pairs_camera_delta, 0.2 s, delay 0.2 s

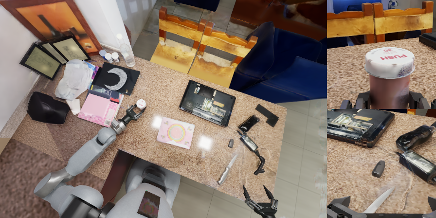R 459 388 688, 0 -64 77, 100 2 2, 102. L -137 -27 910, 64 -63 43, 74 65 -16, 48. Camera 916, 0 -24 -97

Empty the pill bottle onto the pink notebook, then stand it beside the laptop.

R: grip=-1 | L: position x=+0 y=+0 z=+0 grip=-43
